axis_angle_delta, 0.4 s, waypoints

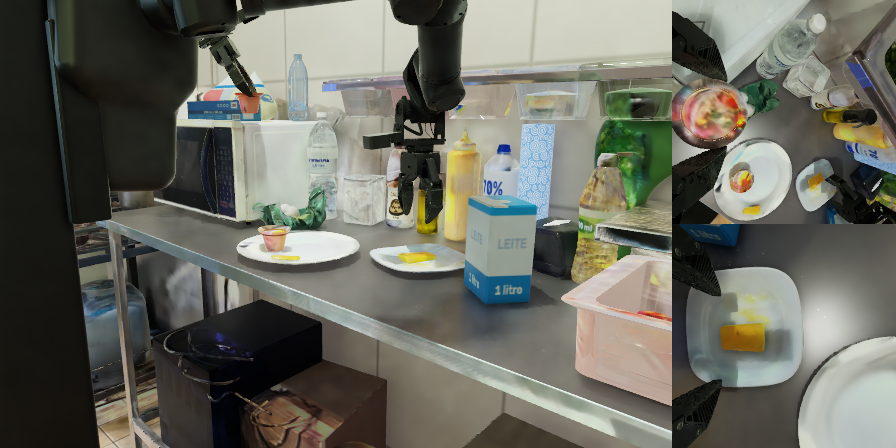R 485 -255 80, 0 -1 -100, 44 90 -1, 95. L 418 238 358, 36 -36 -86, -71 -70 0, 78. Camera -396 -883 327, 69 69 -22, 71 -71 0

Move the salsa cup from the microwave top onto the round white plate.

right position: 0.0 0.0 0.0
left position: -5.3 -12.4 -8.2; rotation: 0.06 0.01 -1.00 8.5; gripper: 6.8
